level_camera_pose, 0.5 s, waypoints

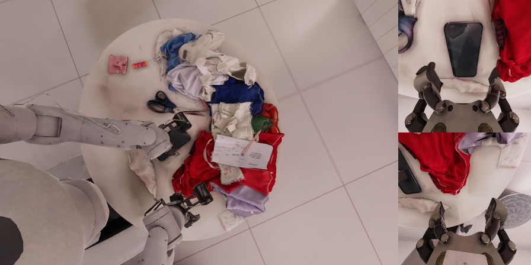R -46 986 -129, 22 97 13, 51 0 -86, 101. L -123 1053 101, 9 99 7, 61 0 -79, 110. Camera 1107, 0 99 13, 100 0 0
R488747218522597513551500414101 L469763275509599507561500421110

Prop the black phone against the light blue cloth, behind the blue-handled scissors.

L470774277501600500561500421110
